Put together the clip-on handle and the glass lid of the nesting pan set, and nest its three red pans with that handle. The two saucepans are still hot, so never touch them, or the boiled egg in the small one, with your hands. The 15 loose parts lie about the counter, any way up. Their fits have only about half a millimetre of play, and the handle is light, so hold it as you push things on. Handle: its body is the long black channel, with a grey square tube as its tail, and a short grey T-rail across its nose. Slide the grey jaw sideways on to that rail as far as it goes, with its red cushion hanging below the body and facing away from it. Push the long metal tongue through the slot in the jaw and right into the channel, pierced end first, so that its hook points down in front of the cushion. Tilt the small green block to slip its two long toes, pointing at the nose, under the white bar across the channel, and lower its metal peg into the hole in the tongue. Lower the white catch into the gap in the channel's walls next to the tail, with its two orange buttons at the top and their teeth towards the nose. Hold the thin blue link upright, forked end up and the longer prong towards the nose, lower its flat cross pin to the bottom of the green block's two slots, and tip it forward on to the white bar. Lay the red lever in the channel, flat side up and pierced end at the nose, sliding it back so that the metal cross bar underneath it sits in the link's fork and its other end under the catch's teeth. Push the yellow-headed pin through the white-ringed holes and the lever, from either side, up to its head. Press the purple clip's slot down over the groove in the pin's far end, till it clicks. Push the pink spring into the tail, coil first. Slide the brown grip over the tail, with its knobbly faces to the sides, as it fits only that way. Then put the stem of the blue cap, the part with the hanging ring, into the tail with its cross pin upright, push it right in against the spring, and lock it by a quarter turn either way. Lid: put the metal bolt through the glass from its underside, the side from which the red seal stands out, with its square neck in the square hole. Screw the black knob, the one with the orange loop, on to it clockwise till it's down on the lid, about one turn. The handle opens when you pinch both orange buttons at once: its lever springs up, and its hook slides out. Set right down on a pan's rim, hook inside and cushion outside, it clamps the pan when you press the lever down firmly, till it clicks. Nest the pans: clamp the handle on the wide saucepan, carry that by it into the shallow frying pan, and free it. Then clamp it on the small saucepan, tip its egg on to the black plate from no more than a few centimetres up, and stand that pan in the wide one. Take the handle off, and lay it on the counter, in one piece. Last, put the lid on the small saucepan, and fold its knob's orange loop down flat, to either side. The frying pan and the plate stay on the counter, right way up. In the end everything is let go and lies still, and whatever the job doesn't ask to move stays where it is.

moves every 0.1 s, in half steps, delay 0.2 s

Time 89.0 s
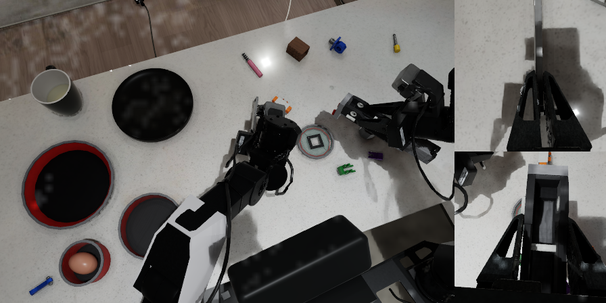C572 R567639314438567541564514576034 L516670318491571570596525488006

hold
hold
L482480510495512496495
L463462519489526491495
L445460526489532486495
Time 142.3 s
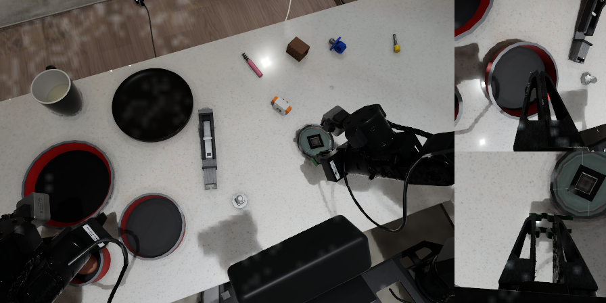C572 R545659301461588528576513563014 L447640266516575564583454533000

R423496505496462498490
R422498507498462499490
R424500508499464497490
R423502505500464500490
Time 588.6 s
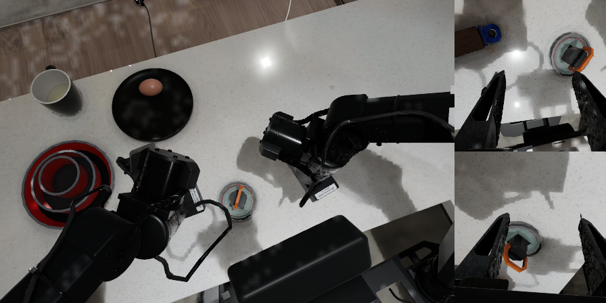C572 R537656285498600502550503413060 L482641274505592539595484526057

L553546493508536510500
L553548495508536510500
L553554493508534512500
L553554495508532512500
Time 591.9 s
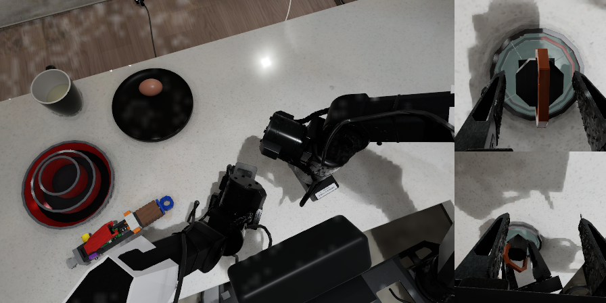C572 R537656286498600502550503413060 L508674280513587547596501473057

L500500500500500500460
L498500499500500500465
L499500497500500500465
L498500499500500500465
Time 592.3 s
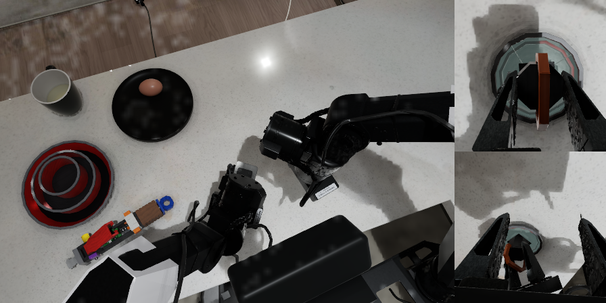C572 R537656286498600502550503413060 L508674280514586548596500472036

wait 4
L501484498
L501468498
L504458500
L507450508
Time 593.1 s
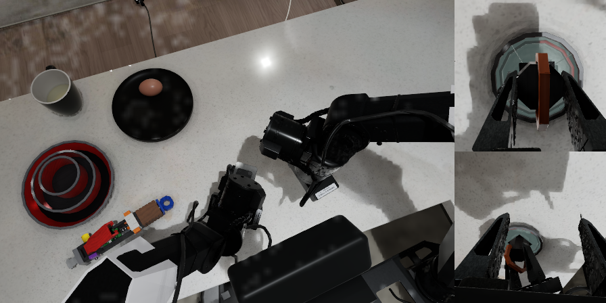C572 R537656286498600502550503413060 L507673279513588546596501471036

L507462508
L506478507
L505490504
L505492502
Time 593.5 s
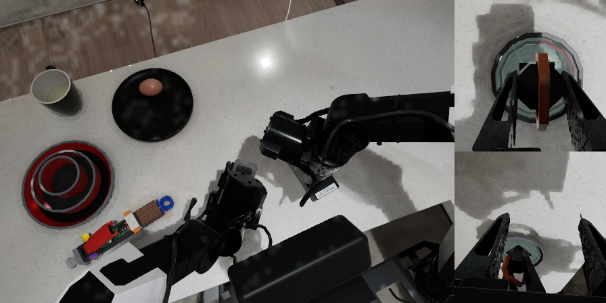C572 R537656286498600502550503413060 L507668279513587547596501472036

L505492502
L505492504
L505492504
L503494503
L502496501
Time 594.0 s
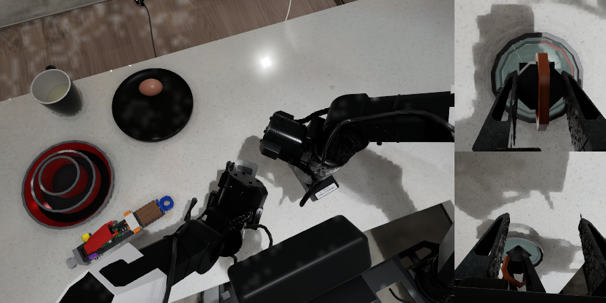C572 R537656286498600502550503413060 L507667279513587547596501472036

hold
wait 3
L472490503498488499490
L445480506496476500490
L432474509496474500490
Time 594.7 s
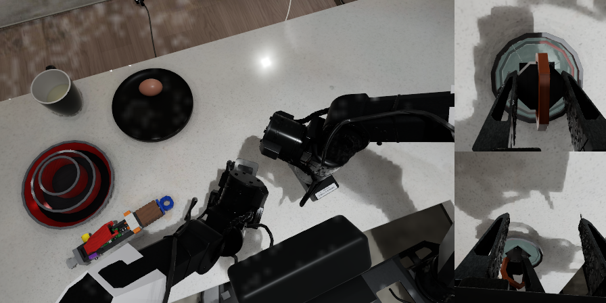C572 R537656286498600502550503413060 L507667279513587548597500474036

L428472514497472501490
L425474510497470501490
L436480506497476501490
L433480507497474501490
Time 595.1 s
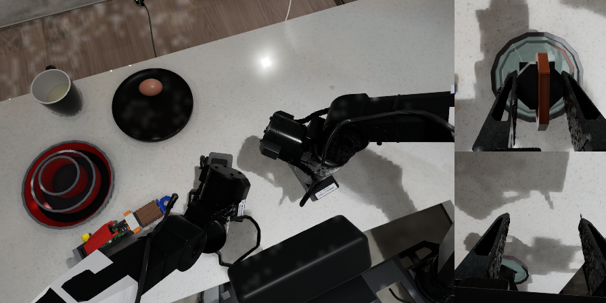C572 R537656286498600502550503413060 L494662281504588547600499493036

L429480507496470500490
L435484508497474501490
L432484509500474500490
L427486507497472501490
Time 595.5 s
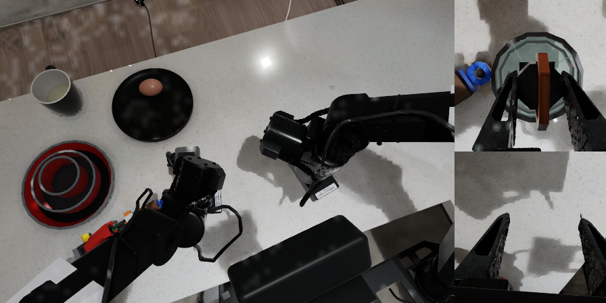C572 R537656286498600502550503413060 L482658282495589545599500511036

L434486505497476501490
L433486507497474501490
L427488507497470501490
L434490505499474502490
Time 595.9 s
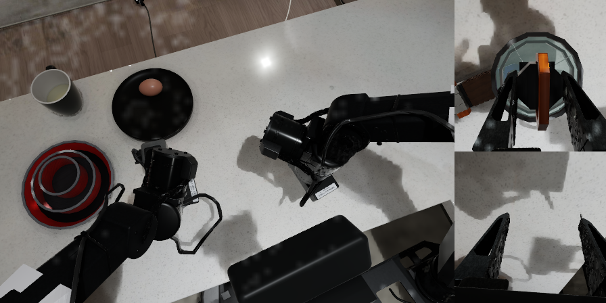C572 R537656286498600502550503413060 L471655283488590543596499528036

L434490505499474502490
L428490505499470502490
L434492505499474502490
L433492507499474502490
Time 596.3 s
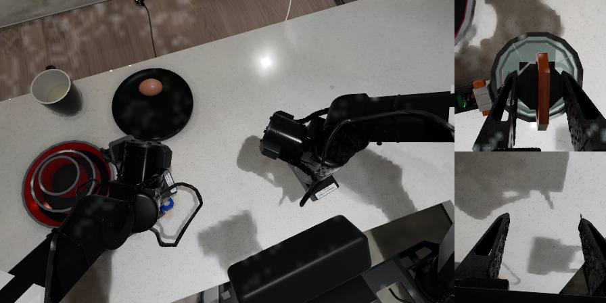C572 R537656286498600502550503413060 L458653284480590539589500546036

L427494507499470502490
L436498506499474502490
L435500504497474501490
L429500503497472501490
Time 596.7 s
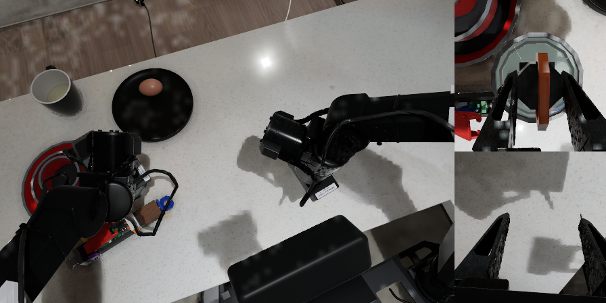C572 R537656286498600502550503413060 L445651286472589536579500561036

L435500504499476502490
L435500504499474502490
L428502505499470502490
L435504504498474504490
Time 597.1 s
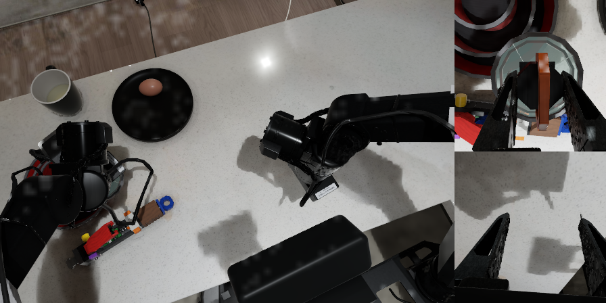C572 R537656286498600502550503413060 L434650287466589531568500574036

L433508503498474504490
L429508503499472502490
L435506504501474503490
L442508502499478502490
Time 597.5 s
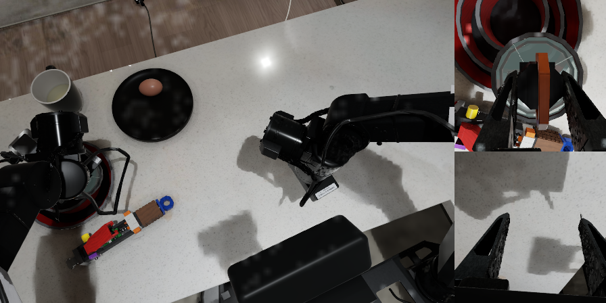C572 R537656286498600502550503413060 L422650288460588525553500585036

L451510502498480504490
L455510502499482502490
L461510500499486502490
L468510499499488502490
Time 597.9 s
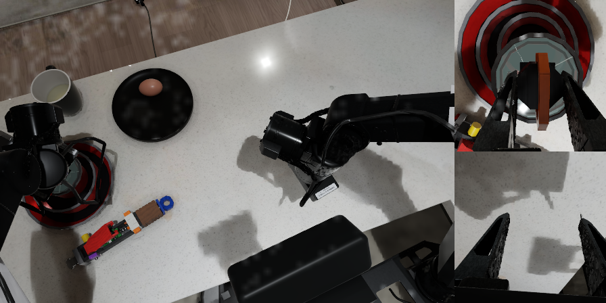C572 R537656286498600502550503413060 L412651289455587520540500592036

L479506497497492501490
L488512497
L490516498
L491520496498498499490
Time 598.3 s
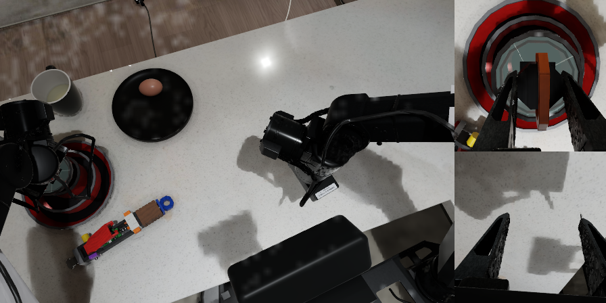C572 R537656286498600502550503413060 L409651289453587518536500593036

L491522496
L494524495498496499490
L495518496
L496514494
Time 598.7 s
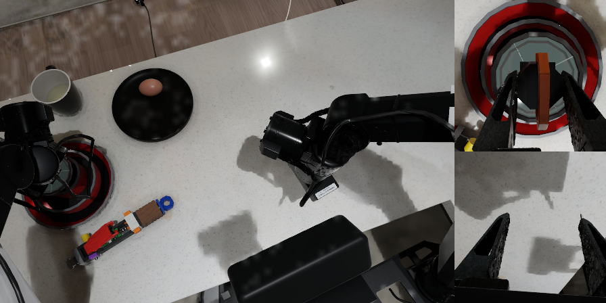C572 R537656286498600502550503413060 L407654289453586518534499594036

L495508496
L495506496
L497506497
L498506495
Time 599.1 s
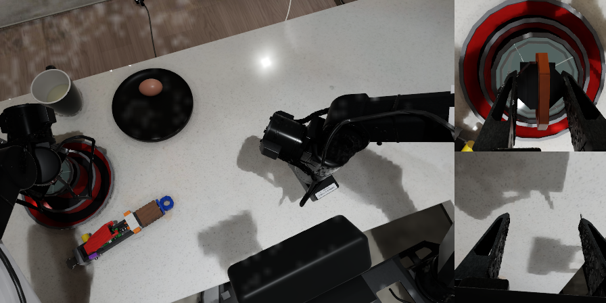C572 R537656286498600502550503413060 L407655289453586517534500594036

L499506497
L499504497
hold
hold
hold
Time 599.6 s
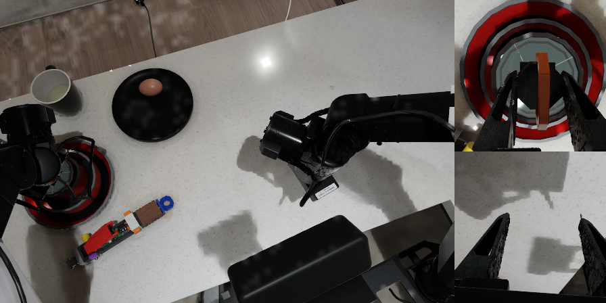C572 R537656286498600502550503413060 L407655289453587516533500594036

hold
L502502505
L504504511
L506508511
L506510511
L504512511
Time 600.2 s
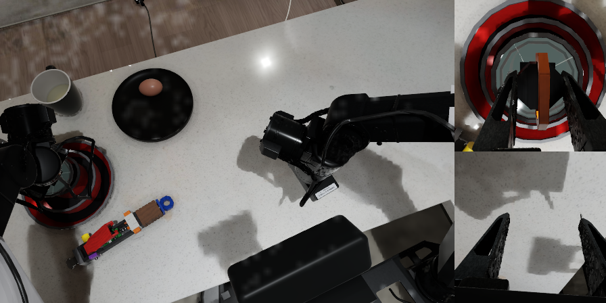C572 R537656286498600502550503413060 L407656289453587516533501594036

L505510513
L504504511
L503500508
L502496505
